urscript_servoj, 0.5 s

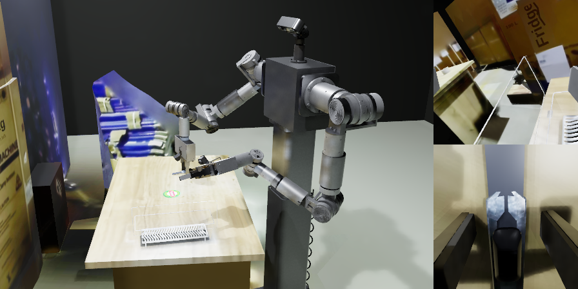R joints 138 -68 -120 -90 44 121 27, 411 -299 12, 0 0 -100, 12 -99 0, 39. L joints -88 -94 143 -113 82 69 -37, 559 274 242, 96 26 -2, 23 -87 -44, 79. Camera 942 1617 867, -32 -88 -34, -94 34 0
servoj([2.4087, -1.1910, -2.0973, -1.5795, 0.7594, 2.1186, 0.4660]) # right
rq_move(132) # right
servoj([-1.5423, -1.6449, 2.4953, -1.9645, 1.4362, 1.2117, -0.6403]) # left
rq_move(3) # left

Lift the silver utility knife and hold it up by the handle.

servoj([2.4290, -1.1944, -2.0824, -1.5964, 0.7685, 2.1600, 0.4749]) # right
rq_move(255) # right
rq_move(0) # left
